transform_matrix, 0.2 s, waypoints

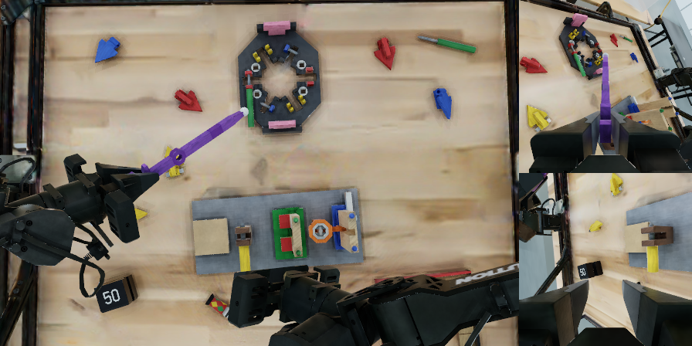R -105 31 186, 17 71 -68, -3 -69 -73, 34. L 36 175 189, 35 -76 -55, -38 -65 66, 10. Camera 3 -4 870, 5 3 -100, 0 -100 -3
right matrix: 0.984 -0.030 0.174 -0.105 -0.147 -0.685 0.714 0.031 0.098 -0.728 -0.679 0.186; gripper: 0.034
left matrix: 0.858 -0.379 0.348 0.036 0.022 -0.648 -0.761 0.175 0.513 0.661 -0.548 0.189; gripper: 0.010

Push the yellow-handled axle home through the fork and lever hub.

right matrix: 0.975 0.053 0.216 -0.117 -0.116 -0.708 0.696 0.021 0.190 -0.704 -0.684 0.181
left gripper: 0.000
